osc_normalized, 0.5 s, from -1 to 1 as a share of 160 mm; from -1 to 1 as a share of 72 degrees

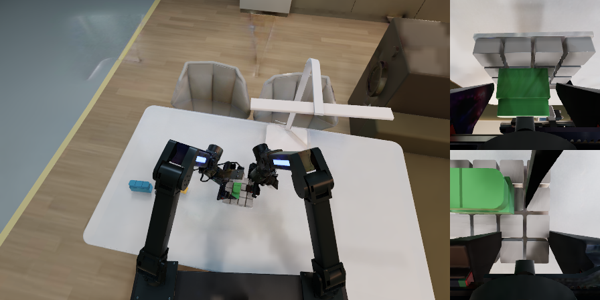R 391 -31 97, 2 35 -94, 99 -13 -2, 56. L 355 19 124, -11 -67 -74, 99 -16 -1, 83. Camera -121 33 1109, 56 4 -83, 6 -100 0

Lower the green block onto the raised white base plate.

[-0.005, 0.011, 0.003, 0.000, 0.000, 0.000, 0.63, 0.008, 0.099, 0.052, 0.001, 0.001, -0.001, -1.00]
